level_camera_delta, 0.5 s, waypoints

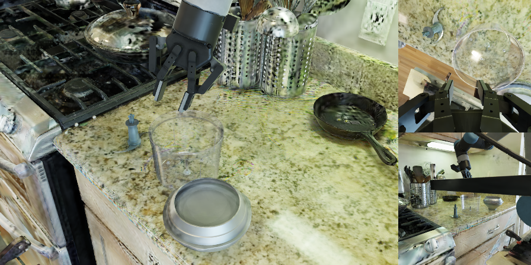R -45 379 611, -34 91 -24, 89 23 -39, 38. Camera 552, 0 60 80, 100 0 0

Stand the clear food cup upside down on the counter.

R559521445421545538498
